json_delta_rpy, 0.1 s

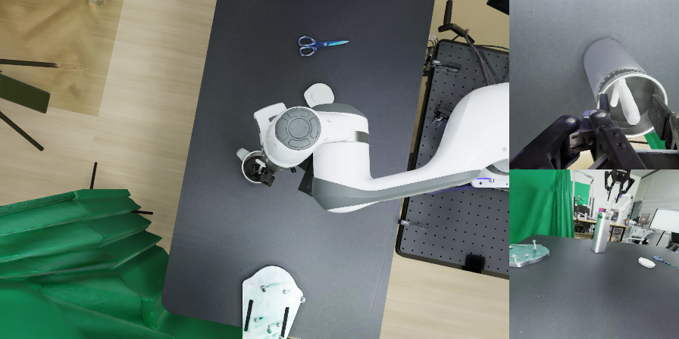R 616 163 294, 4 9 -99, 23 97 10, 40. Camera 647 236 1257, 1 -5 -100, -98 -21 0

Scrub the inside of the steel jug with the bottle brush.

{"arm": {"position": {"x": 0.9, "y": 0.2, "z": -4.4}, "rotation": {"roll": 0.1, "pitch": -0.1, "yaw": -0.1}, "grip": 0.43}}
